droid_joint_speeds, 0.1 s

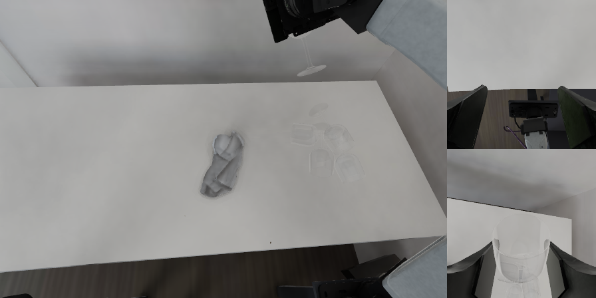R joints 27 105 109 -42 32 -5, 468 -177 284, 83 -17 -52, 6 -91 40, 57. L joints 12 86 110 -88 5 10, 273 357 299, 45 0 -89, 0 -100 0, 87. Camera 51 0 563, 48 -7 -88, -7 -100 4

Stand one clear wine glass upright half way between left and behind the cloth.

[0.27, -0.03, -0.37, 0.89, 0.28, -0.08, 0.82, 0.00, 0.00, 0.00, 0.00, 0.00, 0.00, 0.00]
